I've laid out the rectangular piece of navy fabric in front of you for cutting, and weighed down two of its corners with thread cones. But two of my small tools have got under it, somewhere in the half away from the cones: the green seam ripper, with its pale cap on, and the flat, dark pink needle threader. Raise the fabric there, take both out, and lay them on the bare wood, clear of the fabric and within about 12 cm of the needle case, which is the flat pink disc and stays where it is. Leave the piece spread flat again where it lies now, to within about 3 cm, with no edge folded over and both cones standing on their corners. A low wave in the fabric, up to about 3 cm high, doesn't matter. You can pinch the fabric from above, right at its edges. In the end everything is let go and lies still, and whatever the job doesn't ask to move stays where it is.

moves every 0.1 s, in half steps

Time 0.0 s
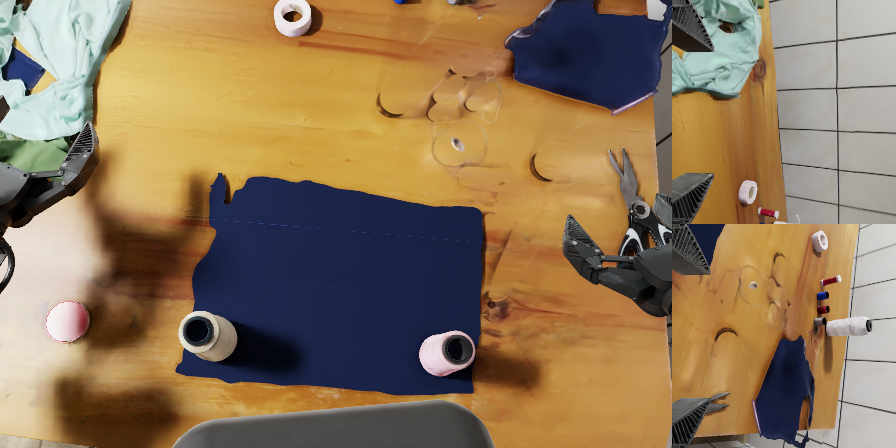C575 R584683308478559578597503525108e579668187 L422679338529525593596500470108e415669195

R484500504494488494500 L505498488493510508500
R466500510489476485500 L508496477487522517500
R457498513487470482500 L505488472484526521500
R454500512488468484500 L503490473484526521500
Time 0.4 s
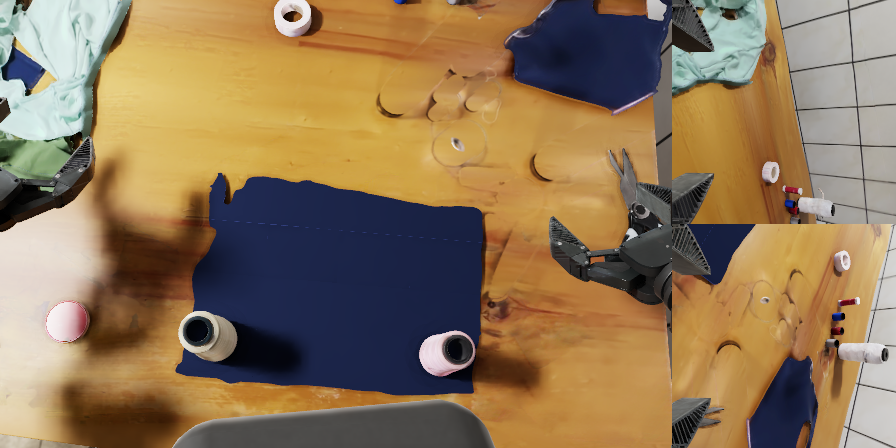C575 R578683309472567569592497540108e591665193 L423678333539537584590506456108e406664196

R451502511488468484490 L506490474487526521492
R450506510487470482490 L506492474484526521492
R448504509487470482480 L507494471484526521484
R446506510488470484484 L504490475487526521487
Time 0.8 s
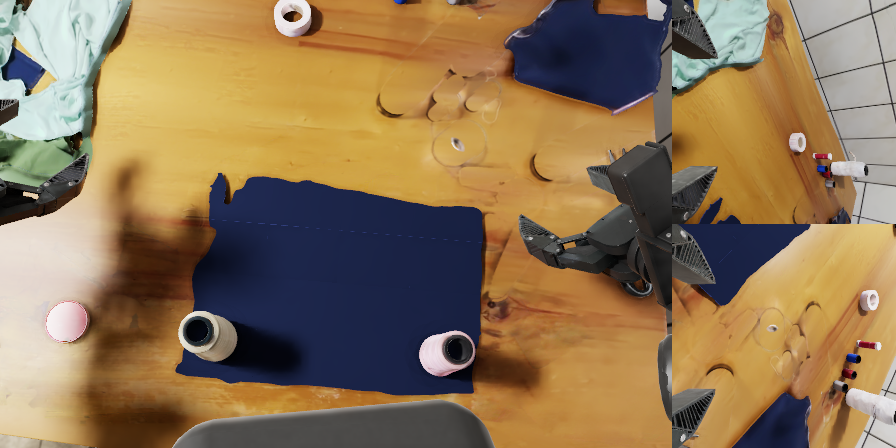C575 R568685311468577555580491559093e606659207 L425677327548553571578512438097e393654200

R444506511488470484478 L506492474484524521482
R443508509487470485485 L505492472484524521487
R443508509488468484479 L508488473487526521483
R447510512489470481485 L506490474484526521488
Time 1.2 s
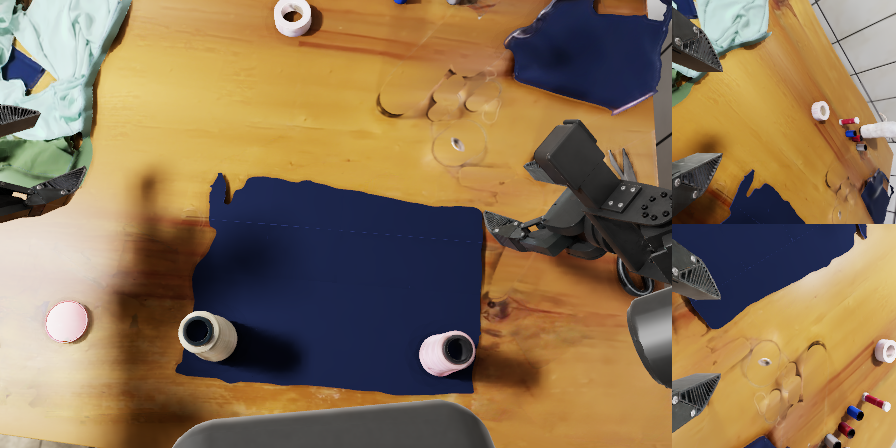C575 R555688311465585540564490577070e614650225 L427676321550567554563515424078e382643205

R444510511488472479478e543396629 L506492474484526521483
R444506515488474479484e524396636 L507492475484526521487
R438506517487470477478e498402643 L506496474484526521482
R437504522489468476484e475416638 L506494474484526521487
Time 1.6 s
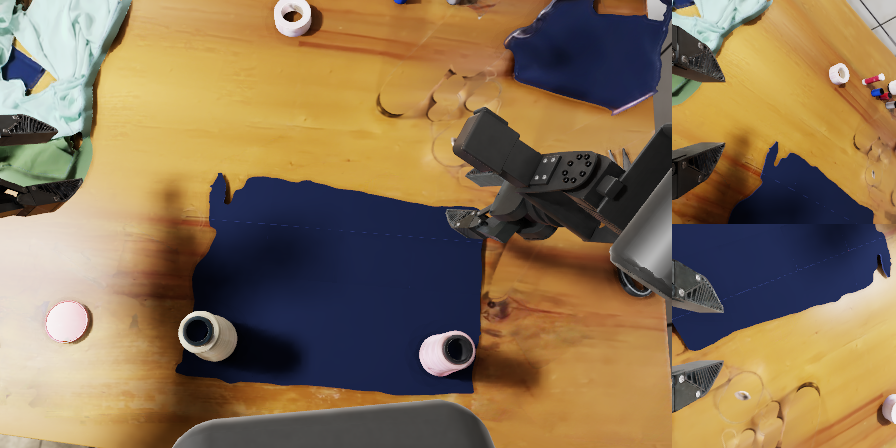C575 R544691311468591527549492587049e617637245 L428675316549579538547513413062e375631212

R437506522490468478481 L506494474484526521484
R433508519490470483487 L506492474484526521489
R460504511494482490492 L503496485491516512493
R461506508496484489500 L499496487492514511500
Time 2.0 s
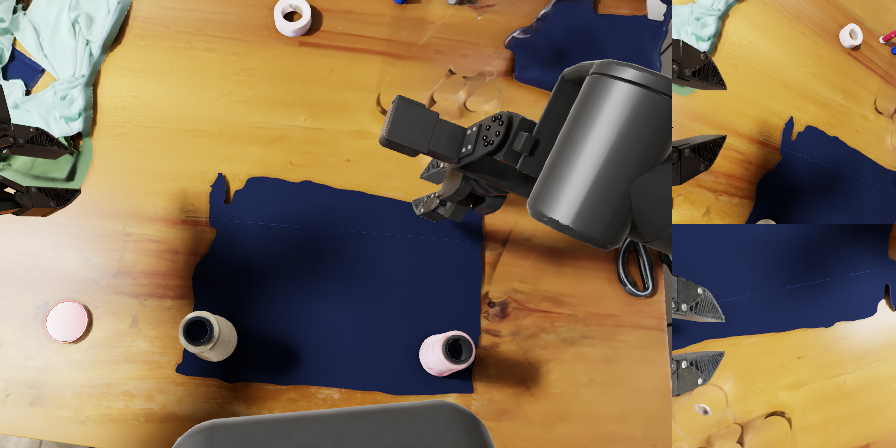C575 R533693314475596514531494595031e608627264 L429674311543587523531509405047e371616220

R454512508493482488500 L504498482489516513500
R451510507492480491500e450454558 L503494485491516512500
R465508511495486491500e461454545 L491496489492512514500e507398528
R475504512498490492500 L496500489492510509500
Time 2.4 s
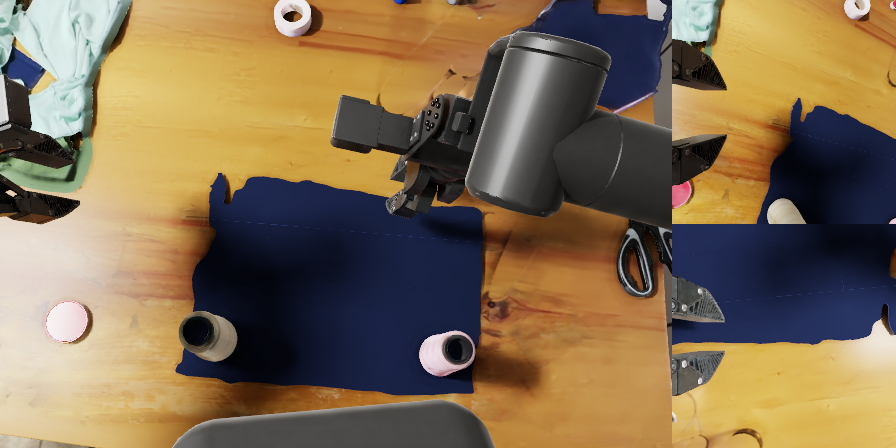C575 R524696314481598506519498598030e599620274 L430673308538592512520504402046e371595226

R476504507499490494500 L500500491495508507500
R481504506497492495500 L501500493496506505500
R484504504498494497500 L503498494497506504500
R487502505500496496500e482470517 L502498495497504504500
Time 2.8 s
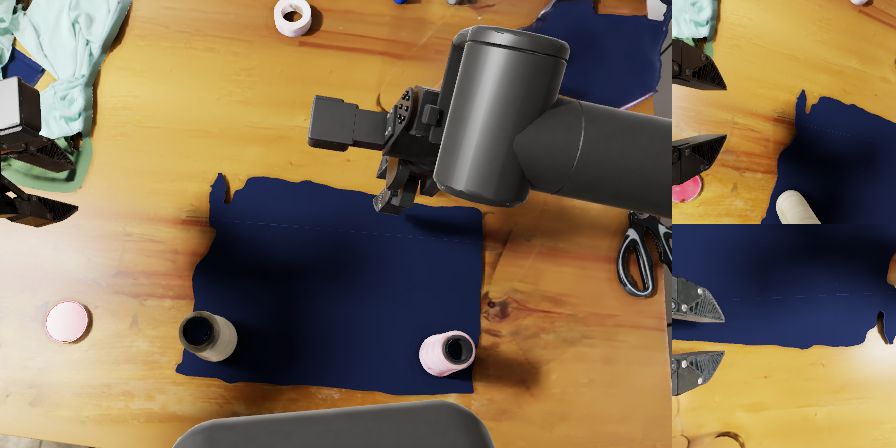C575 R520697315484599503513499599030e594617279 L430673306534594507515502401046e372589229

R488502502498496497500e484466516 L502498495497504502500
R492498509501496497500 L504498495497504502500
R491502505499496498500 L503500496497504504500
R489502501499496498500
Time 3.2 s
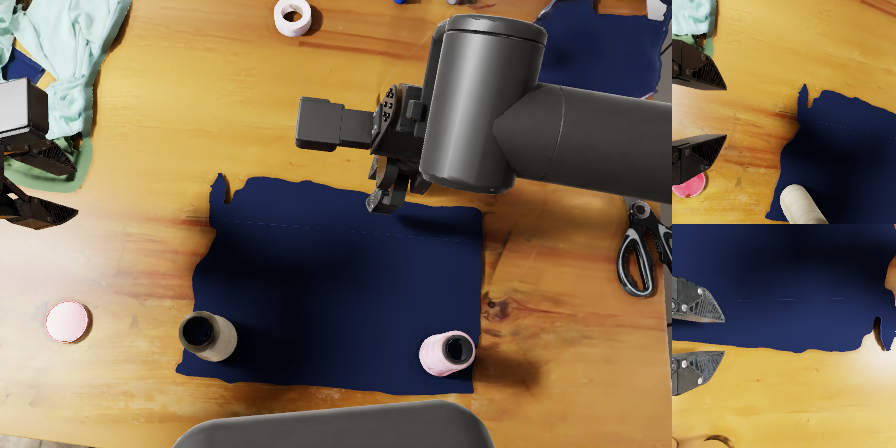C575 R518698315485599501510500599030e591613281 L430673305532594504512500401046e373587231

R495500503e491482508
Re496482505
R503498505
hold
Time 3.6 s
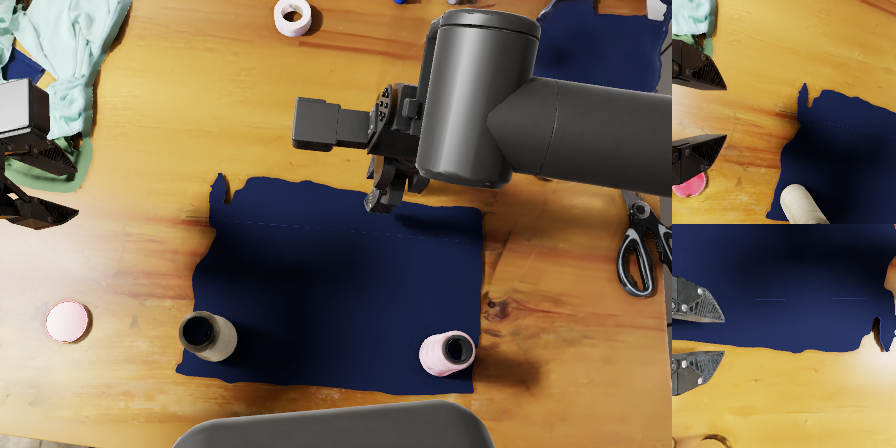C575 R517698315486599501509500600030e590611282 L430673305532595504512500401046e373586231

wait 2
R497518502
R495534503
R497542499
R499534498
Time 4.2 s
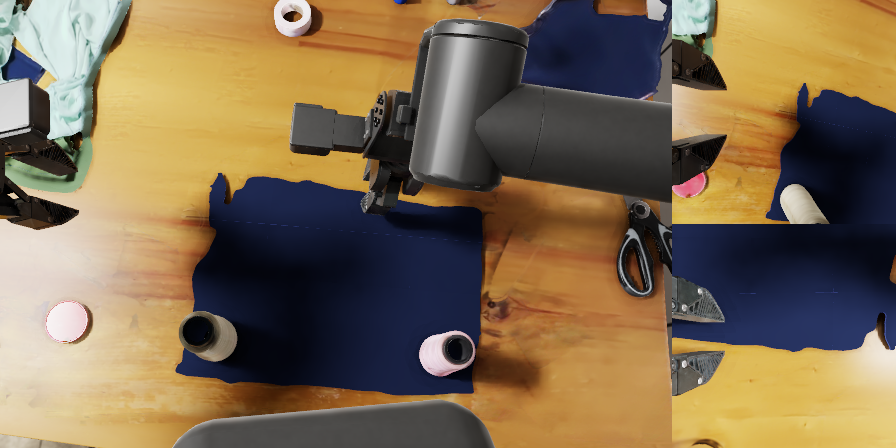C575 R516703316486599502509499600030e589613282 L430673305532595504512500401046e373586231

R501520497e493492504
R499516498e493488504
R500512504
R498514501
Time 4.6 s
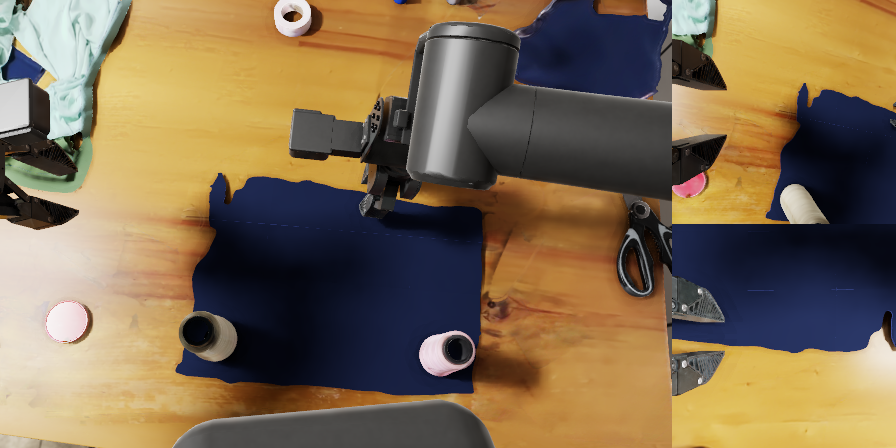C575 R516706316486599502509500600030e588612283 L430673305532595504512500401046e373586231

R499512498
R501514497
R499514498
R499514498e493494504
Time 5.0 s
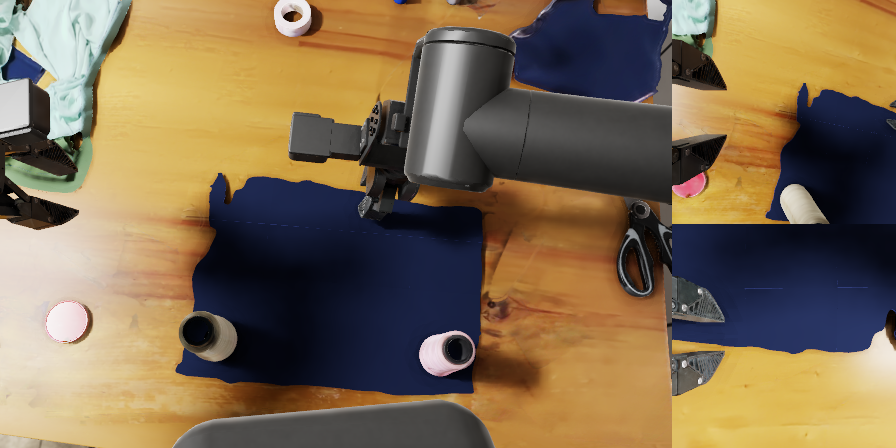C575 R515709316486599502509500600030e587613283 L430673305532595504512500401046e373586231

R499510498e493490504
R504506503
R501504502499500498470
R500502500499500498470
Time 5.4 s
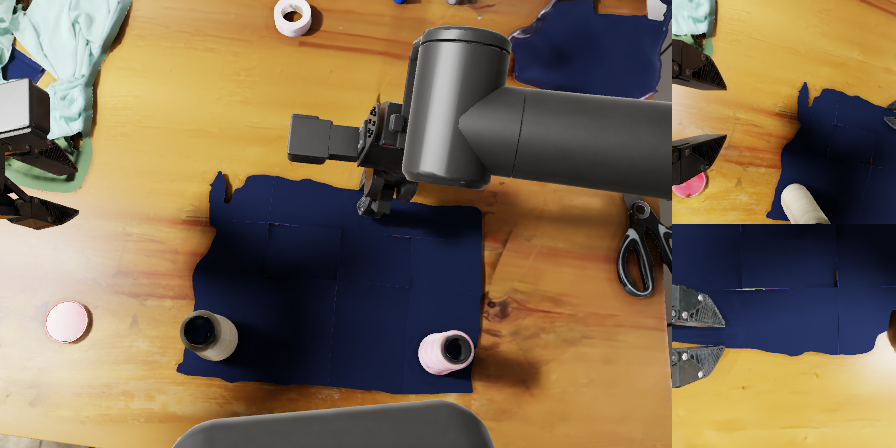C575 R515710316486599502509500600015e587612283 L430673305532595504512500401046e373586231

R502502499500498500479
R503502498500500500492
R503502498499500498492
R502502499499500498492
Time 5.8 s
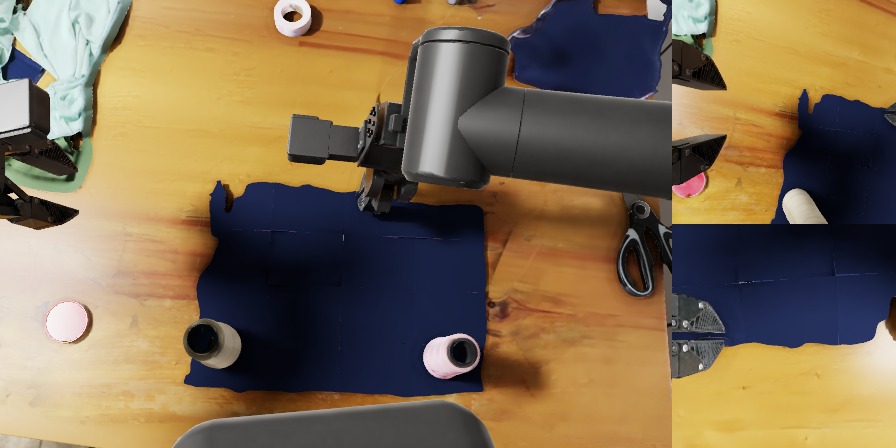C575 R515710316486599501509500600009e586612283 L430673305532595504512500401046e373586231

hold
hold
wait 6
R501476493504500500492
R499454487507500501492
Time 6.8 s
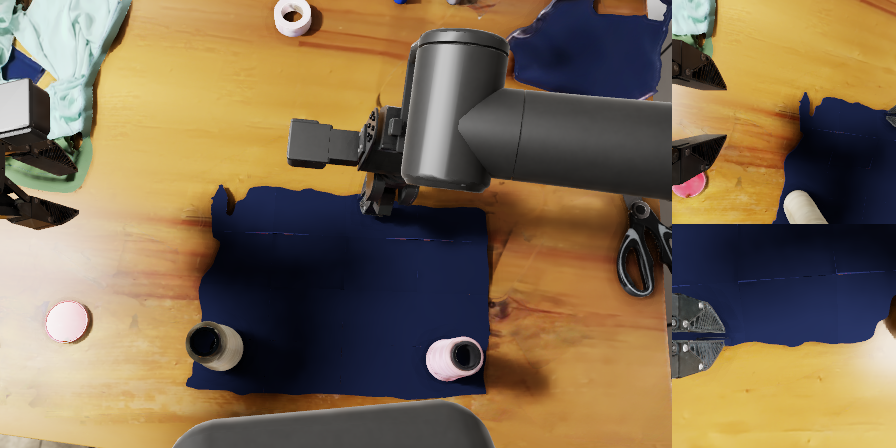C575 R516708315487599502509499600009e587612283 L430673305532595504512500401046e373586231

R492428477513500502492
R491414473519500501492
R488414454519498501492
R486420443517498502492e503486501
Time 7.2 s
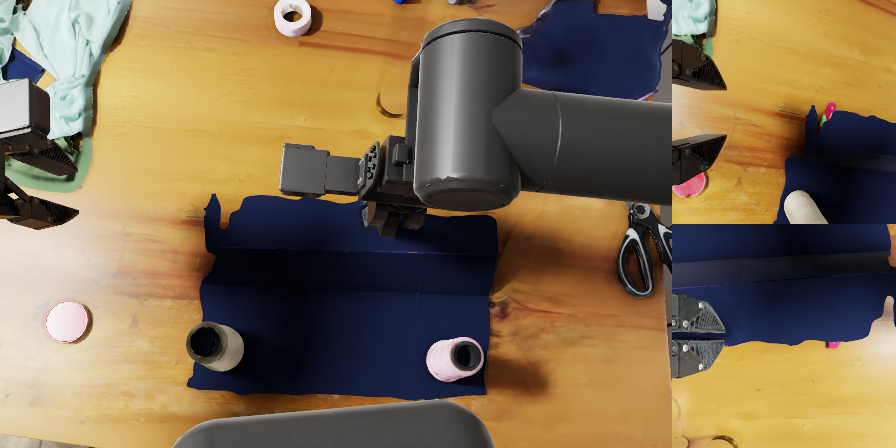C575 R515693306489598514509487599009e589610282 L430673305532595504512500401046e373586231

R483430434517498502492e500450504
R491430439521500500492
R495442438520500498492
R499454445517500497492e493416499
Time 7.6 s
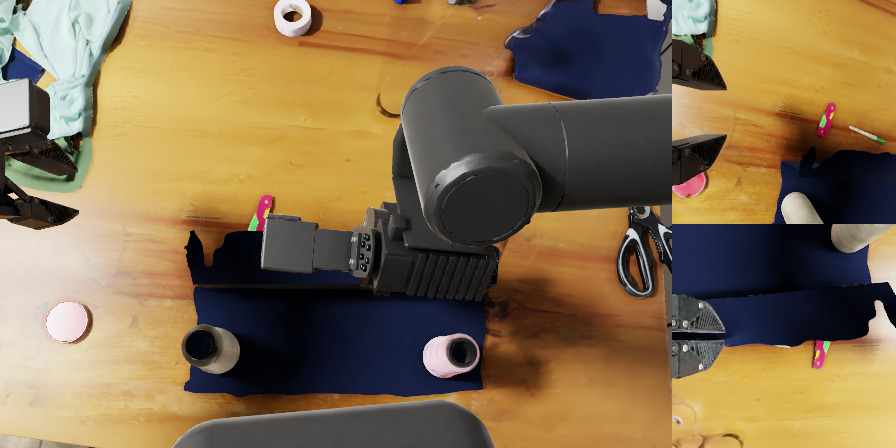C575 R513681292488596525509476597009e589600283 L430673305532595504512500401046e373586231

R498464451514498497492e490428499
R499476453514498497492
R496488452512498500492
R498494455509498500492
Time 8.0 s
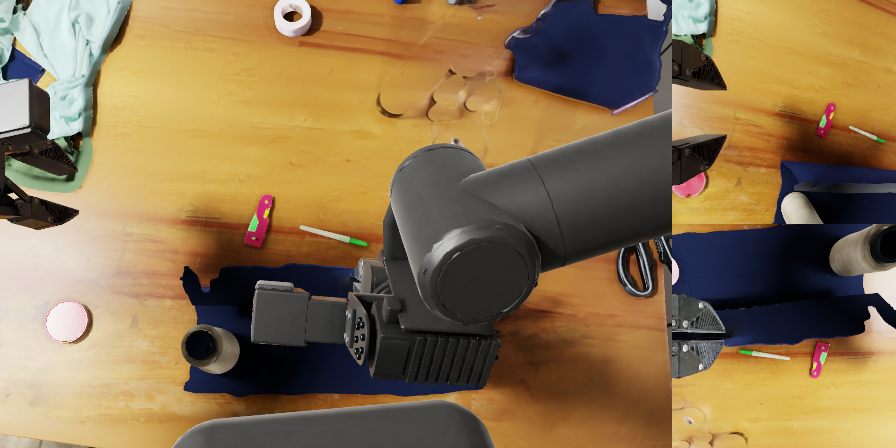C575 R512677283489594532509469595009e586591283 L430673305532595504512500401046e373586231

R497494463506500499492
R498494476504500500492
R497498483
R497500483
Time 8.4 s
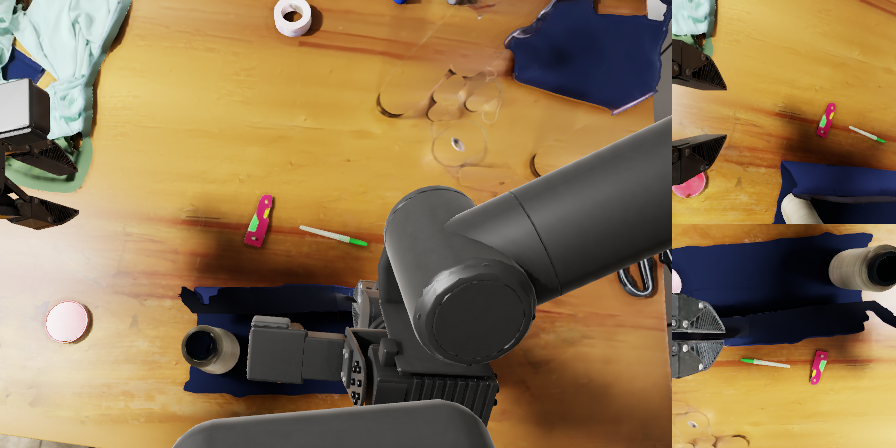C575 R512677277489593535509466594009e583589284 L430673305532595504512500401046e373586231

R497500483502498499492e485480502
R498500485e484474500
R500498491
R500500491
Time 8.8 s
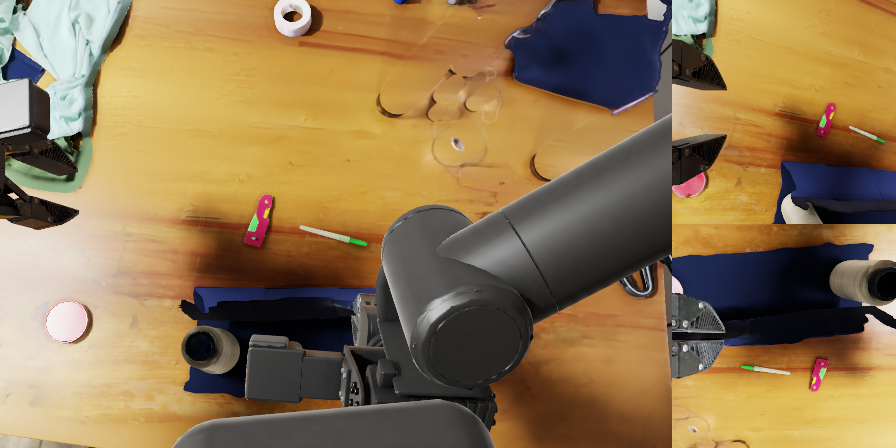C575 R512677273490593535508465593009e581586285 L430673305532595504512500401046e373586231

R497500490
R499500489503500501492
R499498494e490482499
R500498496e494482497
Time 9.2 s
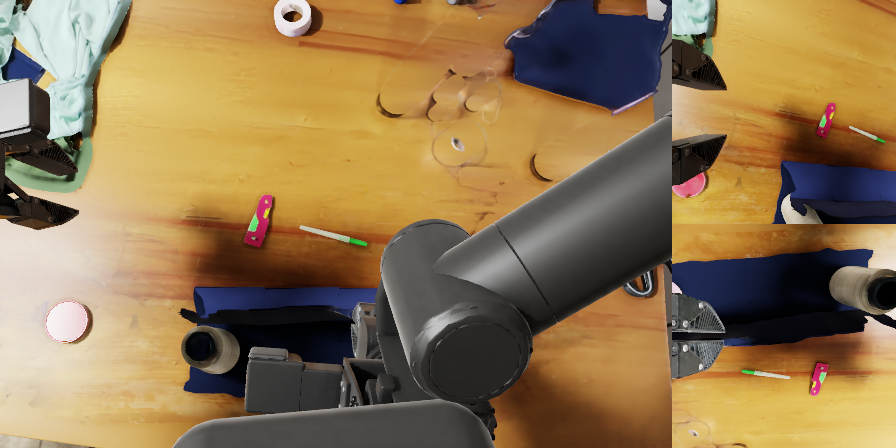C575 R512678272490593536508465593009e579585285 L430673305532595504512500401046e373586231

R497496504
hold
hold
R499496503
R499496503
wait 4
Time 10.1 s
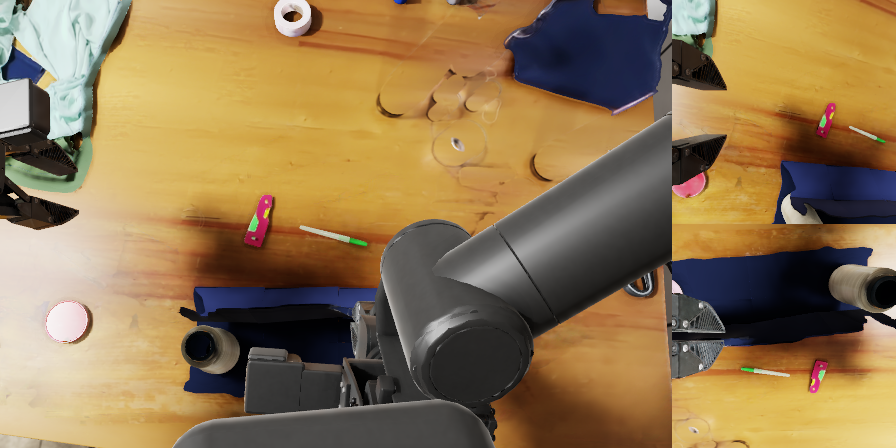C575 R511677272489593536508464593009e579584285 L430673305532595504512500401046e374586232

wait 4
L523512512500484500500
L546524525500468500500
L556532521498466501500
L555536517498466501500
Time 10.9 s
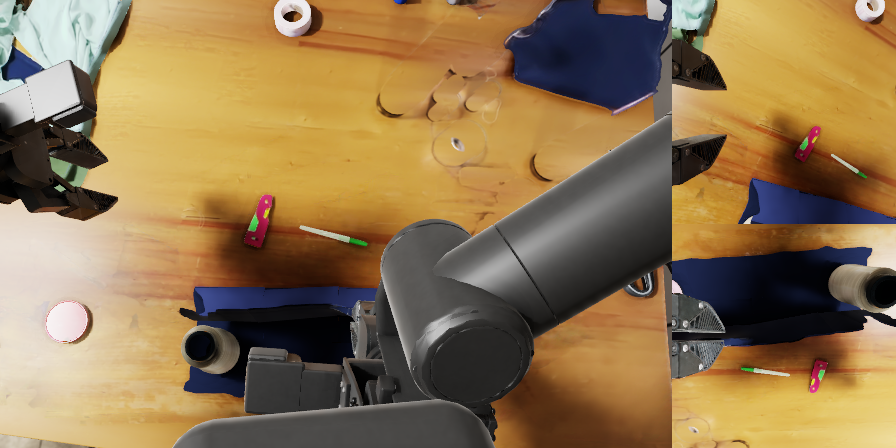C575 R511677272489593536508464593009e579584285 L440677310531594512534501406046e378581242

L555536512498464501500
L558536509498464501500
L559536506498466501500
L559536503500464500500
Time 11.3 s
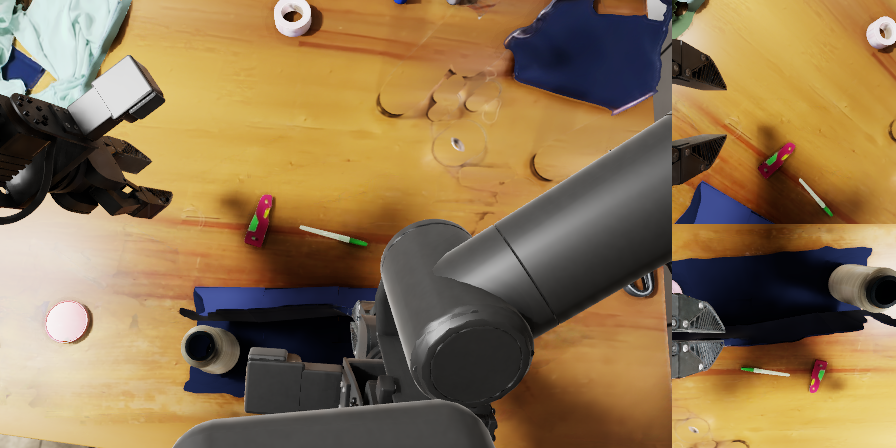C575 R511677272489593536508464593009e579584285 L452684312526594521559501419046e385579254

L559538499499464498500
L559538494497464499500
L560538492498464501500
L561538486500466500500
